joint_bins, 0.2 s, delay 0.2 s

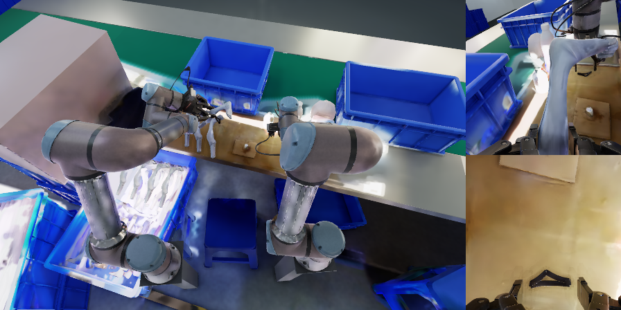R joints 81 -74 120 -136 -96 90, 501 -278 33, -1 -10 -99, 99 -15 0, 65. L joints 75 -66 105 -158 -137 -113, 615 72 196, 12 -79 -60, -98 -2 -18, 36. Camera -180 22 1066, 53 -3 -85, -7 -100 -1

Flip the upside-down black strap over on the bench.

127 128 129 126 128 129 190 128 128 128 128 128 128 58
